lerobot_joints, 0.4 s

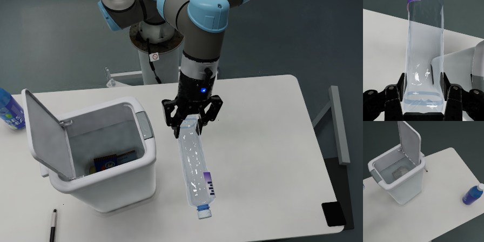R joints 141 -96 -94 -62 73 11, 542 341 305, 42 5 -91, 57 -79 22, 55. Camera 849 441 979, -43 -16 -89, -37 93 1
{"j1.pos": 141.4, "j2.pos": -96.4, "j3.pos": -93.8, "j4.pos": -61.9, "j5.pos": 72.8, "j6.pos": 10.6, "grip.pos": 62}

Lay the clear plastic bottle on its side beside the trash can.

{"j1.pos": 140.1, "j2.pos": -104.6, "j3.pos": -106.2, "j4.pos": -38.5, "j5.pos": 75.7, "j6.pos": 16.7, "grip.pos": 17}
